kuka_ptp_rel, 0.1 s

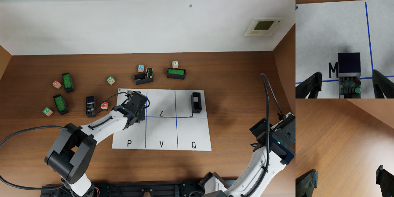R joints -51 60 52 -42 1 3, 182 -483 202, 38 -52 -77, -81 -59 0, 80. L joints -35 104 60 -19 -15 -25, 359 43 55, 51 -6 -86, -10 -99 0, 66. Camera -6 -3 899, 45 -2 -89, -3 -100 0

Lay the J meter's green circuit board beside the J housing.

R: GRIP(80.0)
L: PTP_REL {A1 0.33, A2 1.42, A3 0.40, A4 1.05, A5 0.34, A6 0.22}
L: GRIP(64.9)
